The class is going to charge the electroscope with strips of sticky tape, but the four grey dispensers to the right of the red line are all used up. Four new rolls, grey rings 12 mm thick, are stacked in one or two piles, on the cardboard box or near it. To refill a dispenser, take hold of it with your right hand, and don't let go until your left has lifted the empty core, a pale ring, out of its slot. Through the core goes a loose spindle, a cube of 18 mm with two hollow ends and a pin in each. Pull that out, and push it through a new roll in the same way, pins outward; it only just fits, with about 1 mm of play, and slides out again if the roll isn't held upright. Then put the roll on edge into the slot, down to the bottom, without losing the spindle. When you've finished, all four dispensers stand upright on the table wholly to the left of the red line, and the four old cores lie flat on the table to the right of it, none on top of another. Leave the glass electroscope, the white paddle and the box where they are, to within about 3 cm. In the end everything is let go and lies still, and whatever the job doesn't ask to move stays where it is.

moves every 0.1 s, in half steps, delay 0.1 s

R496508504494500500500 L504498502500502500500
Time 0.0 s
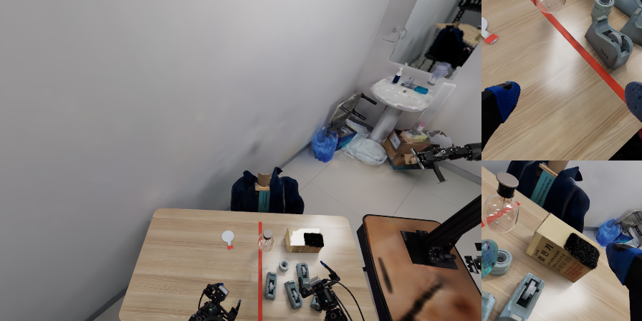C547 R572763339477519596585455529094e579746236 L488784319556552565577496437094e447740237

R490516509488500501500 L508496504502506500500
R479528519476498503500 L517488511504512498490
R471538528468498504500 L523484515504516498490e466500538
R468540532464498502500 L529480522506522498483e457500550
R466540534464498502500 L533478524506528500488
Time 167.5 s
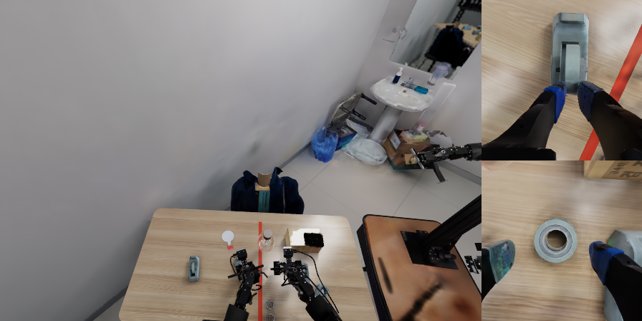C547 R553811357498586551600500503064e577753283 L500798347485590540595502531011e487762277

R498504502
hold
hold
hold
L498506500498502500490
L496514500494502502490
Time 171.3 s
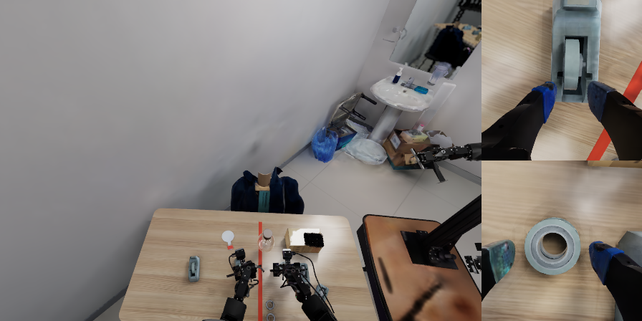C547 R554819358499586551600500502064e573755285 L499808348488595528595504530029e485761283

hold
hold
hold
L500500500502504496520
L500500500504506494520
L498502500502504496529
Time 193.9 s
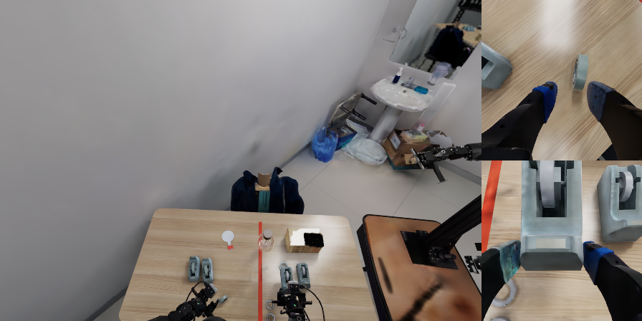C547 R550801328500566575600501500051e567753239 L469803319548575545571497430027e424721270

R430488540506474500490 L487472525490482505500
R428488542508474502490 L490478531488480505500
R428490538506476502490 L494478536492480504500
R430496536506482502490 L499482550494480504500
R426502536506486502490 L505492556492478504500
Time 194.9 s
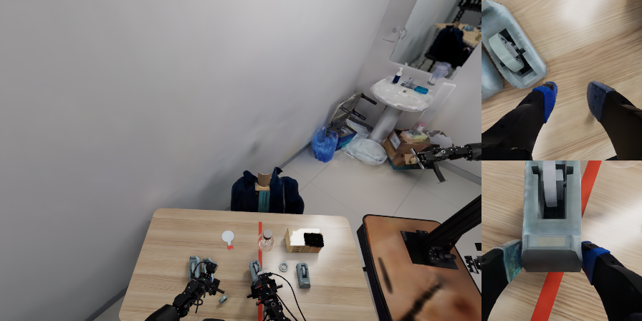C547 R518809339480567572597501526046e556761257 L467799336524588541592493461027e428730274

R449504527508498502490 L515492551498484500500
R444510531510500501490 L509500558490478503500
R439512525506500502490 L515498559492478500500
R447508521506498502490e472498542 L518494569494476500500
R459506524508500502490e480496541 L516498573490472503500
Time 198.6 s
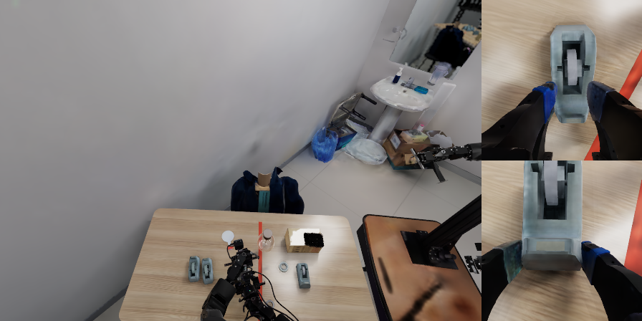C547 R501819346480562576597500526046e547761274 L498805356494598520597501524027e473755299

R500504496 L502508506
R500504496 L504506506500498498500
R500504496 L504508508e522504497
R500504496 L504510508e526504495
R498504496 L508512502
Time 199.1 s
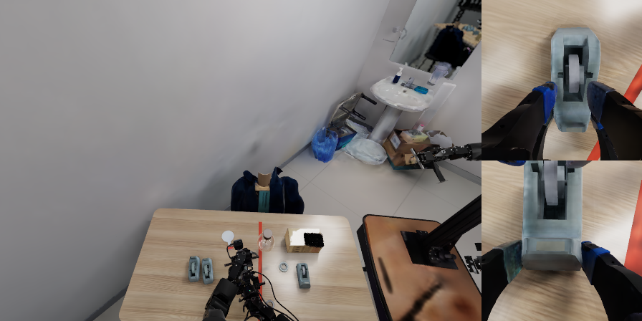C547 R501819346480562576597500526046e547761274 L498808357493598520597501525027e475755299

R498504496 L506514496
R500504496 L502508498500500500479
R502506496 L502504500500500500479
R502506496 L502500500500500500489
R500504496
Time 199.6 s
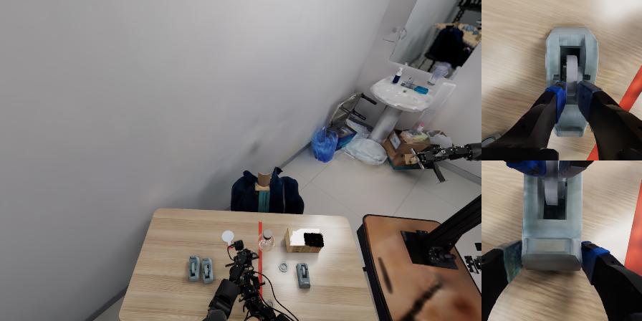C547 R501819346480562576597500526046e547761274 L498810357494598519597501526010e477755298

R500504496
R500504496
R500504496
R500504496
R498504496
R498504496
R500504496
R502506496
R500506496
R500504496
R502506496
R502506496
R500504496
R500504496
R500504496
R500506496 L498500500
R500504496 L496498500
R500504496 L494496500
R502506496 L494494498
R500504496 L494494498500500500491
R500504496 L490498499500500502491
R500504496 L492500498500500502492e506504494
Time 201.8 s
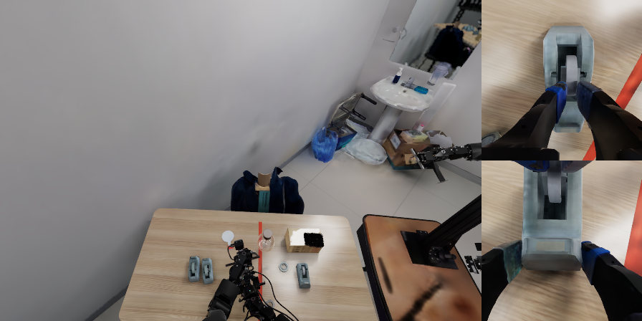C547 R501819346480562576597500526046e547761274 L499808357495598520597500525009e477755298

R500504496 L494502498e508504494
R500504496 L500502496
R500504496 L504502496
R500504496
R498504496
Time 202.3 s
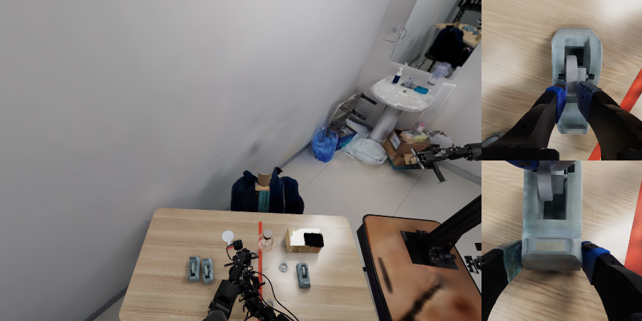C547 R501819346480562576597500526046e547761275 L497808357494598520597501526009e477756297

R498504496
R500504496
R502504496
R502504498
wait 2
R500504496
R500504496 L500498502
R502504498 L500496502
L502492502
L504488504504500500492
L504482504506500502492
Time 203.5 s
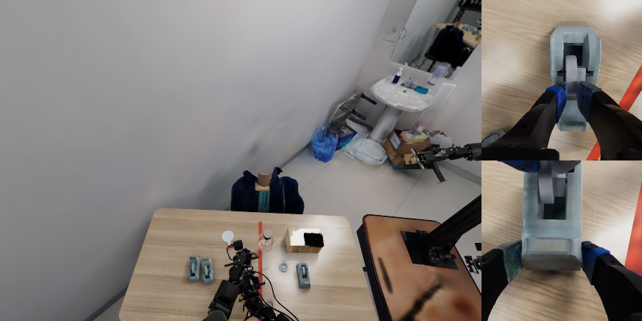C547 R501819346480562575597500526046e547761275 L498808356494598520597501525009e477756297

L502478502506500502492
L502474498506502504492
L498470498510502503492e505508484
L496478498508502504492e507510482
Re509500510 L500488496504500500492
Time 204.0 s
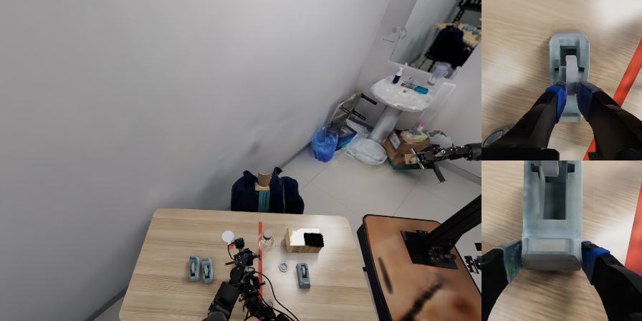C547 R501819346480562575597500526046e547761275 L498801357492596527597502525009e477757296

R500502498498500500522e509500510 L506494496
R500500498500498500522
R500500500500500500519
R504494506
R502494506
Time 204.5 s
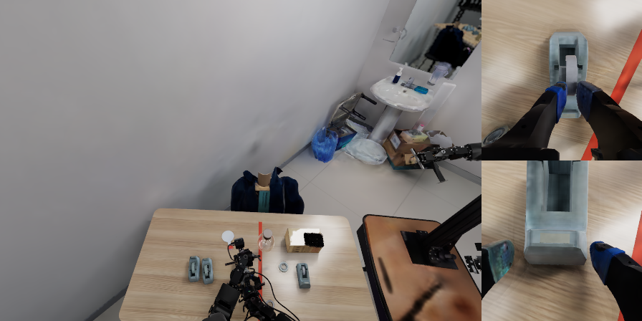C547 R501820345479565573596501527066e548761276 L498800357493596528597500524009e478757294

R500494504
R500496504
R500492500506494502500
R502486494508490502500
R505478486514480501500 L500500498502502500492
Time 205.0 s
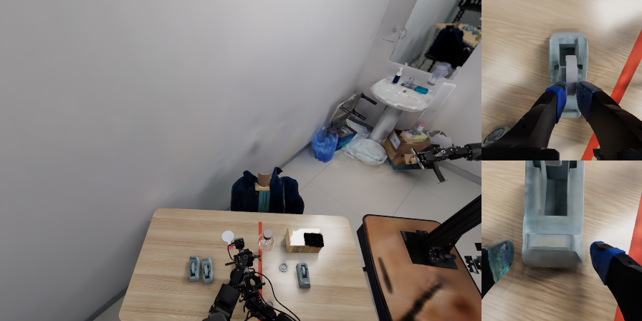C547 R501819345478562575596500528066e549761275 L499800357493596528597501524009e478757294

R505472478518472503500 L500500498504504500492
R509468473522468503500 L502498496510508501492e509510475
R511466473522468503500 L500496496514510501492e506514468
R519460475524468503500 L505496490518512499492
R529454478526470503500 L509494487520516499492
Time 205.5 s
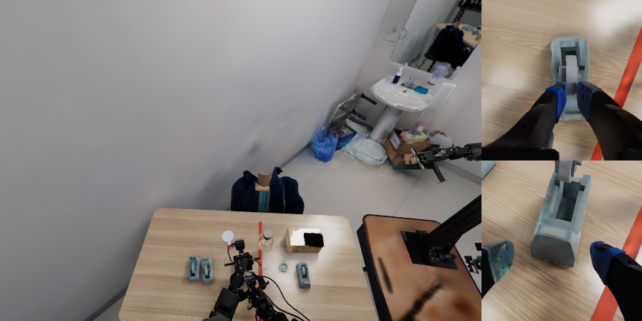C547 R503810341458547578587496549066e562761271 L498799356493593536598501518009e478759290

R543450486526476501500 L507492486518518499492
R551450489524480501500 L505492484514518499492
R544458494518484503500 L501494488512514499492
R546458493518484501500 L503490486512516499492
R548450495522482503500 L505486484512520499492
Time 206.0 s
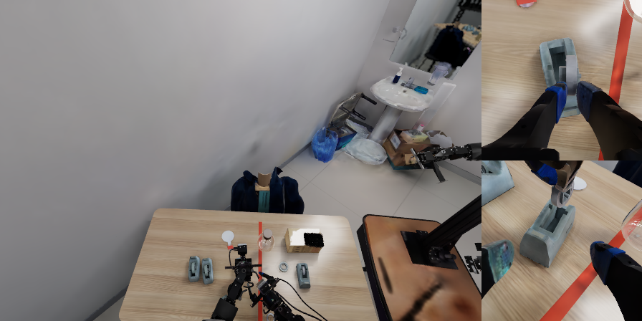C547 R512798339443530576576486563066e578756269 L500797354500587548600498505009e475761282

R544458498520486501500 L507486486510518499492
R534464498520484501494 L507484484508522500492
R524460497524480503494 L511476481510528499492
R512466499524478501486 L511470479510530499492
R504476502522480499489 L513470477510530499492
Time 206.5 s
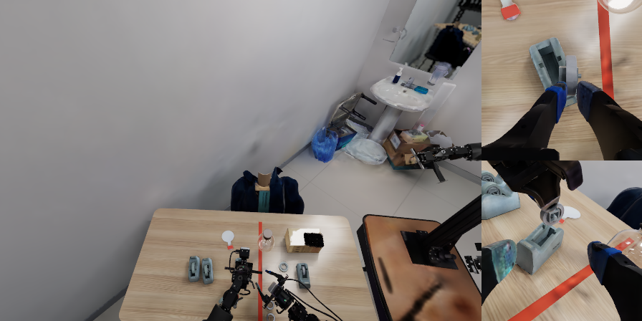C547 R520788337430514570566475570059e587751268 L503792350511583555599497484009e469762277

R496482500520480501484 L513468475508532500492
R494484498520478501489 L515466473504534500492
R492486500518480499486 L513464477502532500492
R492486504514486499491 L511466481504528500492
R492490502508490502495 L507474490504520500492
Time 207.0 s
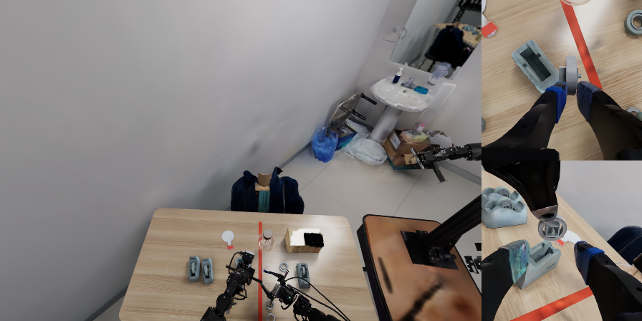C547 R519783337419502559554462575036e588749272 L507785343527581552591497458009e463761276

R490496505504494500500 L506478494504516500492
R486500507 L506478496502514500492
R486498507502498500500 L504480496504512500492e477490515
R492502502 L502484500504506500492e477490513
R492504504 L500488500504506500492
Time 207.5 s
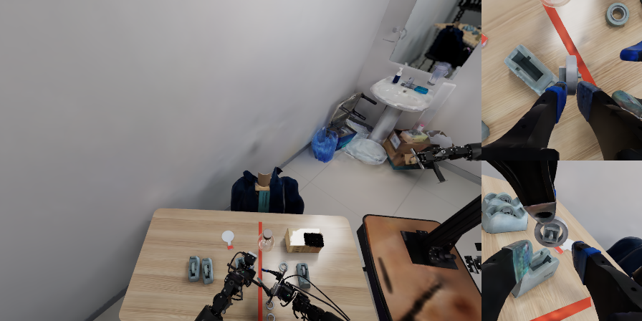C547 R517781338417499556552459575034e587750274 L508781341533581549585497447009e459759277

R488502507 L502488500502506500492
R486500509 L502490500
R488502507 L502492502
R490504507 L502494502
R494504502 L502494502e486492509
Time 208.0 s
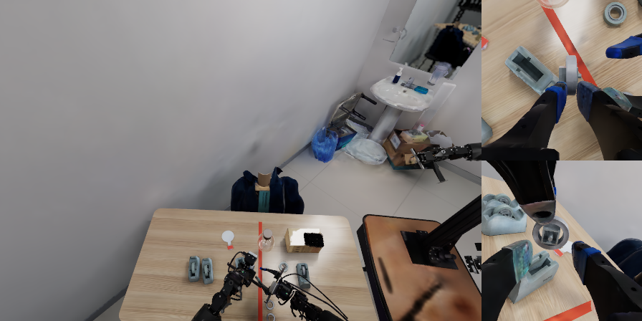C547 R515781340417499556552459575034e586751275 L508780341534581548584498445009e457758278

R496504500 L502494502e486492507
R498504500 L498496504
hold
hold
hold
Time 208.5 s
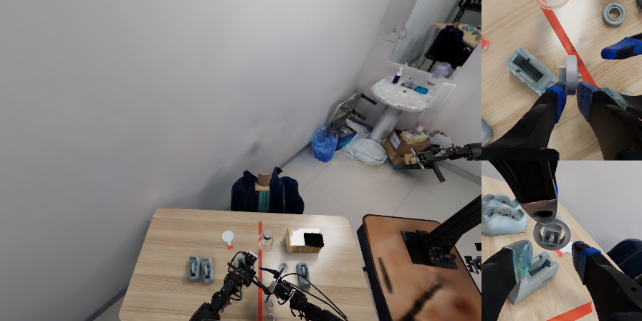C547 R515781340417499556552459575034e586751275 L509780341534581548583498444009e456758279

hold
hold
hold
hold
R508500494 L500502500
R515500489 L500504502
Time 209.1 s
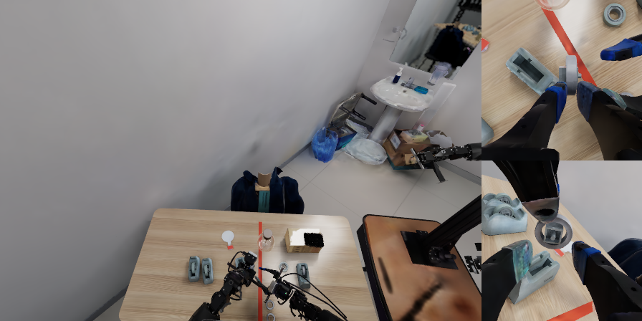C547 R515781340417499556551459575034e586751275 L509780341534581548583498445009e456758280

R533498480 L502510504500494502492
R551498475498500502500 L502516506498490504492
R561500479496500504500 L504522508498486504492
R563498487494500504500 L507524510498482504492e515504509
R564500491492502504500 L509530510496480504492e519504511
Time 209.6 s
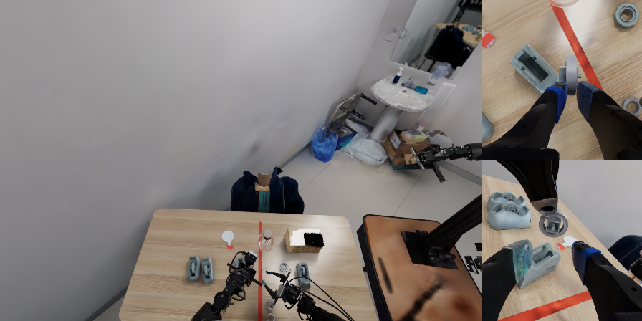C547 R523781335416499555551461577034e590747272 L508783342527582551588501452009e458758280

R566500494492502504500 L509530514496478506492
R562502495494502504500 L511530515496478506492
R560502497494502502500 L513532513496478504492
R544500496 L511534513494478502492
R532498498498502502500 L511532513492478502492
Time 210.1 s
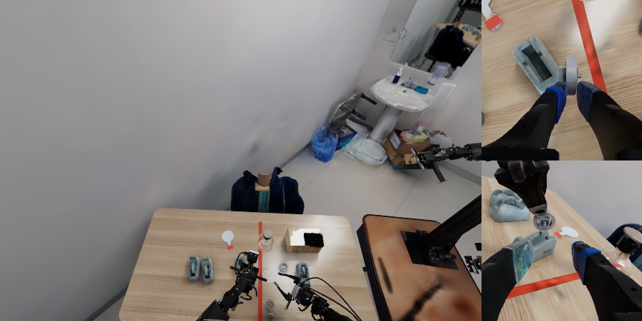C547 R537782334416500555552468579034e595743270 L509791346512584553595505470009e465760282

R516498499 L511530515490476503492
R510500499 L513530515490476503492e556506507
R504498500 L513532515490478501492e556504505
R504498500 L513532513488476497492
R504498500 L507532512488478499492
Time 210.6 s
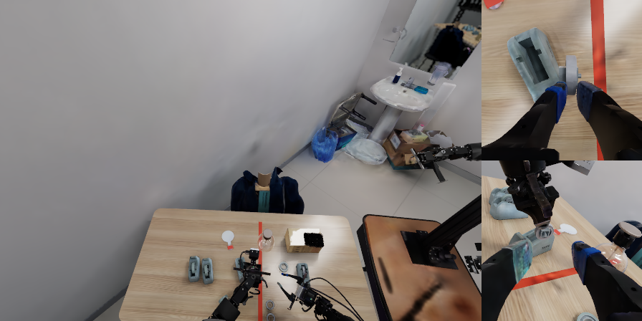C547 R539782334417499555552468579034e596742270 L510799349500588547599506489009e475761285

R504496500 L507530514490480501492
L505532512490482501492
L504530508490484499492
L504520506494490498492
L502516502496492498492
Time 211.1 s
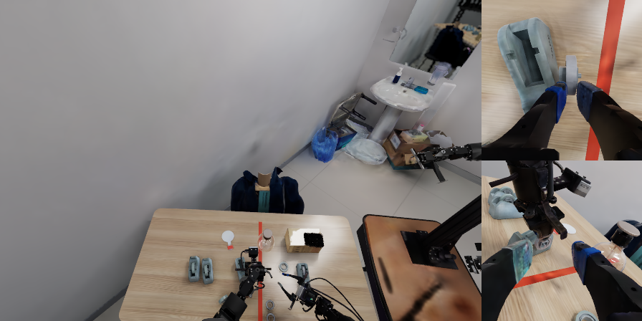C547 R540782334417499556553468579034e596742270 L510806352493592539600506504009e482760288

L502516500496492498492
L500518498494494498492
L502510500
L500508500496496498492
L500510500496494498492
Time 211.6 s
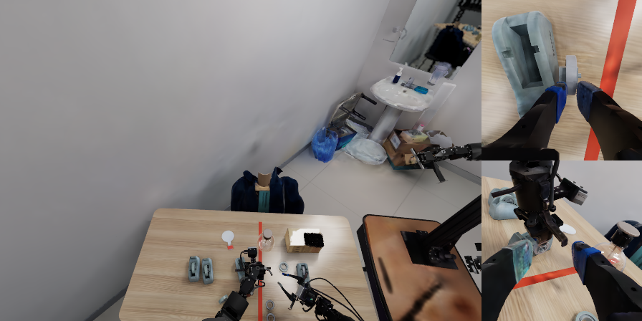C547 R540782334417499556553469579034e596742270 L510810352491593536599506509009e483759289

L500510498
L500508498
L500506498
L500504496498498498492
L500504494
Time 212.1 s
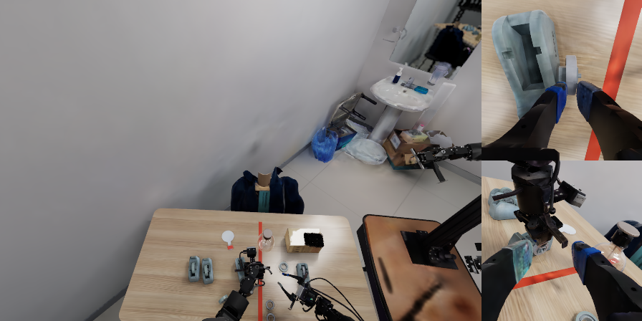C547 R540782334417499556553469579034e596742270 L509811352490593535599506511009e484759289

L500502496
L500502496
L502502496e510502493
L502502496e510502493
L506504494
L504502496
hold
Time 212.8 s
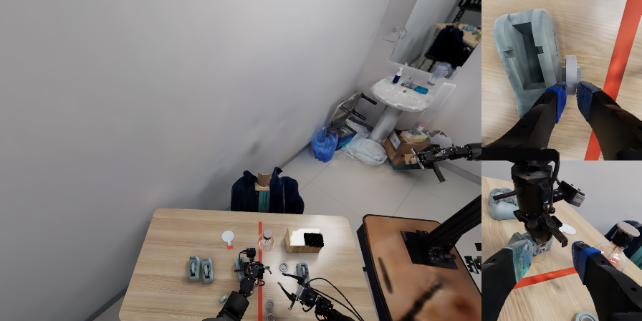C547 R540782334417499556553469579034e596742270 L509811352491593535599506512009e485759289

hold
hold
hold
hold
hold
